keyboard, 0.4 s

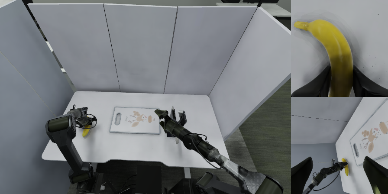R 76 641 398, -57 35 75, 32 93 -19, 89. L -415 896 497, -6 98 22, 98 1 21, 33. Camera 912, 0 76 65, 100 0 0

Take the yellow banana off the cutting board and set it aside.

R> f1 s1 x1 L> z32
